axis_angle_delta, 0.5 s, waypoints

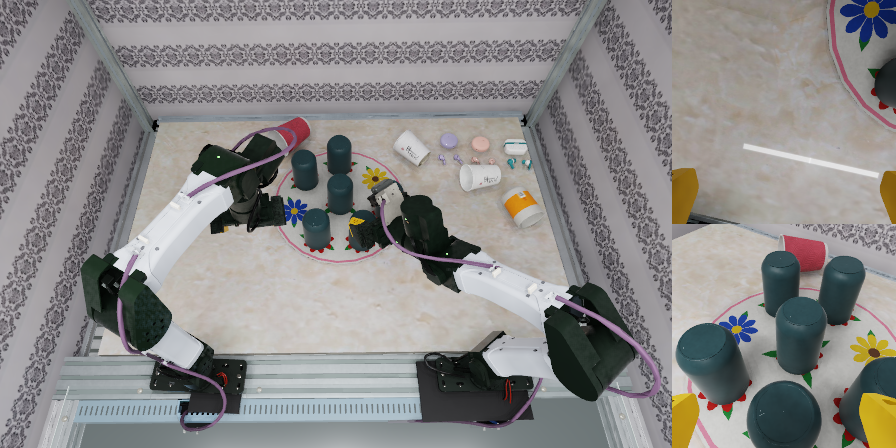R 313 -69 176, 72 55 -43, 61 -80 0, 84. L 273 189 201, 20 12 -97, 18 -98 -8, 92. Camera -162 -1 955, 50 1 -87, 0 -100 -1

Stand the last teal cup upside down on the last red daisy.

right position: 0.0 0.0 0.0; gripper: 8.4
left position: 0.1 0.9 0.9; rotation: -0.50 -0.62 0.61 4.1; gripper: 9.3
